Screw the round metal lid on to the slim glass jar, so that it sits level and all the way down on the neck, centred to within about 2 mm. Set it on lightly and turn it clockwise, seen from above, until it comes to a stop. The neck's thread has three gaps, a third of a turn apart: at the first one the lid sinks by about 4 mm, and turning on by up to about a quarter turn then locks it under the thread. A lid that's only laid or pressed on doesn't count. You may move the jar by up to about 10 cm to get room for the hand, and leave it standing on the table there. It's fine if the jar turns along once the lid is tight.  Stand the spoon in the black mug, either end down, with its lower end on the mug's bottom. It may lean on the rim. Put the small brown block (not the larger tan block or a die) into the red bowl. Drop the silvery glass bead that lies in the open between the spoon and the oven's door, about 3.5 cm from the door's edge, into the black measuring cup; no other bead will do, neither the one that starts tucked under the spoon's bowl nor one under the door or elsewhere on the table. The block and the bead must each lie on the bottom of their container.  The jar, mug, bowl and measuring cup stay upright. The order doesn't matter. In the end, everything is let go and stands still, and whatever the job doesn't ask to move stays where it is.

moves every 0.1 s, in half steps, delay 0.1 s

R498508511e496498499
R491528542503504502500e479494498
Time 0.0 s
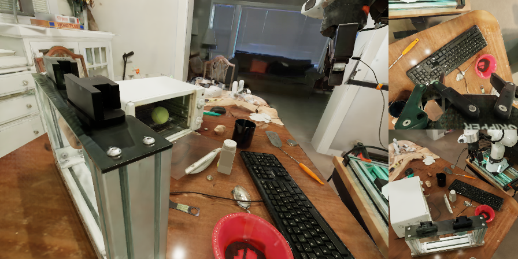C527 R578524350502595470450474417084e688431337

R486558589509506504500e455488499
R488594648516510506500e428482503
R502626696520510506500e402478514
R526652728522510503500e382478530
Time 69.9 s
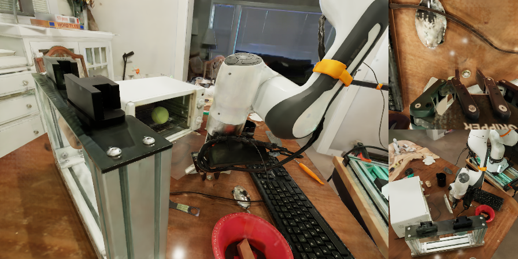C527 R524598361496599517403500476034e607451351

hold
hold
hold
hold
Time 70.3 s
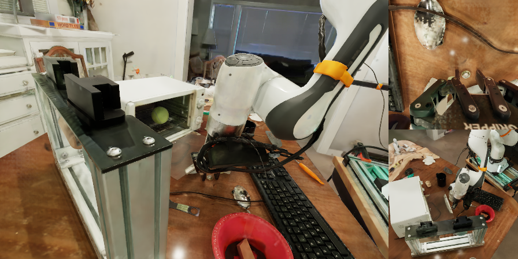C527 R523598361496598517403500476034e607451351

hold
hold
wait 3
R500500500500500500467
R500500500500500500467
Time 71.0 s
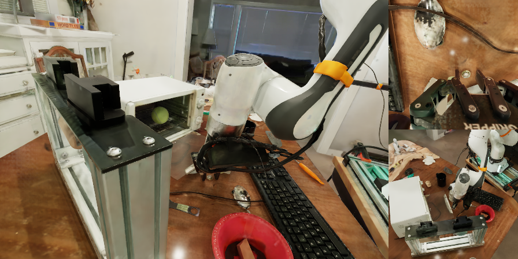C527 R523598361496598517403500477033e607451351

R500500500500500500469
R500500500500500500479
R500500500500500500484
R500500500500500500484
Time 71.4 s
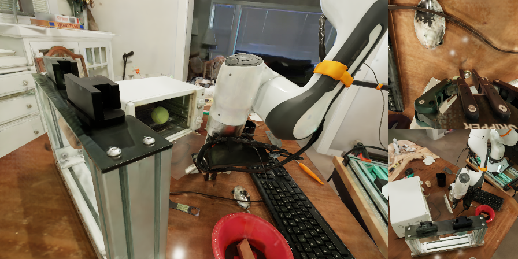C527 R523598361496598517403500477017e607451351

R500500500500500500484
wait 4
R501474491500498500490
R503448485500496500490
R502428468498480503490
R508414452496466507490
R514412442496454507490
R520416441494448508490
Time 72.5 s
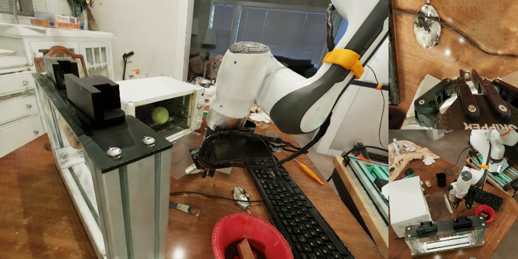C527 R520591356491598516405497468017e610448350

R509426443494444508490
R497436447492444509490
R476452453492444509490
R458466458492444509490
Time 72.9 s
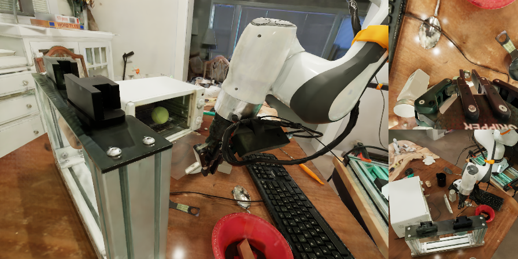C527 R518581346483598510418491444017e616443350

R442480464492444509490
R428490467492446509490
R418498468491446511490
R411506468489446509490
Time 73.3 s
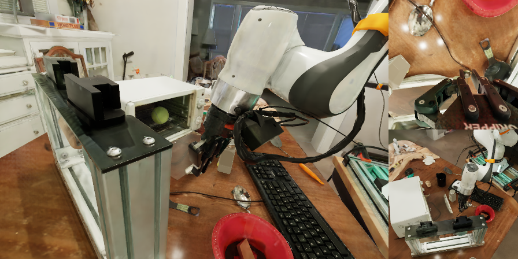C527 R511577341476597502437486424017e616443353

R407510467489444509490
R407508467489446509490
R427506476490460508490
R434508476489464505490
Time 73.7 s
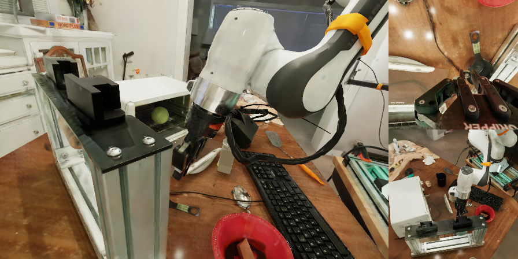C527 R500578337472596493459481411017e610449358

R442506476491466506490
R444504475492466504490
R457504481492474502490
R468510486493482500490
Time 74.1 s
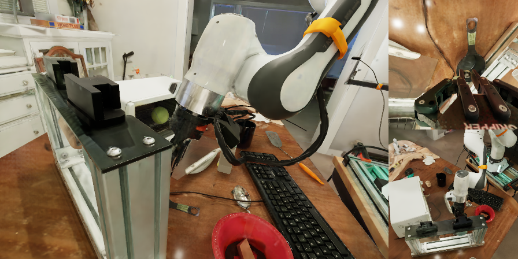C527 R492579334469594486475478406017e605455363

R478514490495490497490
R485516490496494495490
R488514489498494496490
R488514489498494496490
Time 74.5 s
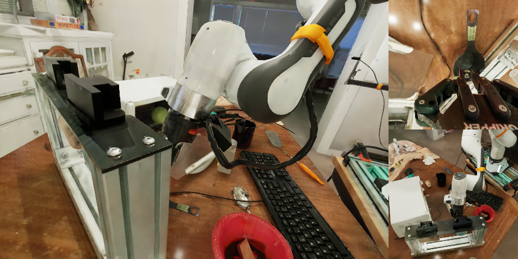C527 R489582333469594483479476405017e602459365

R488512489499494497490
R487514491499494497490
R490508493499494497490
R492504497
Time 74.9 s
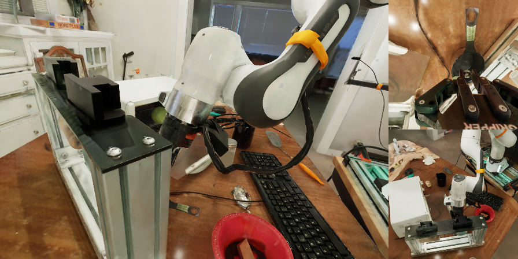C527 R488584331470594482479475406017e601461365

R493500500
R494498501
R496496499
hold
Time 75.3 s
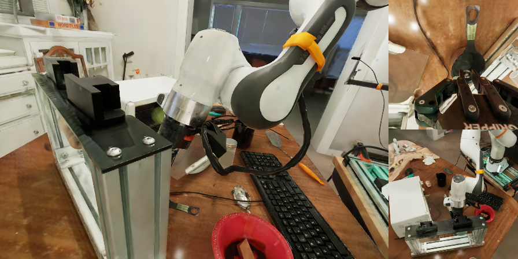C527 R487584331470593482480475405017e600462365

hold
hold
hold
hold
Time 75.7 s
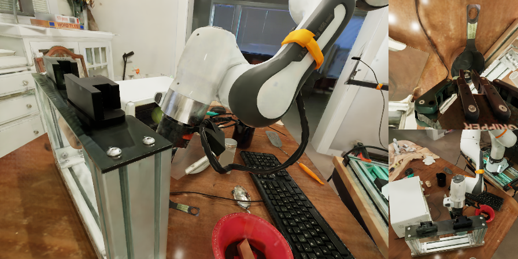C527 R487584331471594482481476405017e600462365

hold
hold
hold
R501510496504490501490
R499518490507478500490
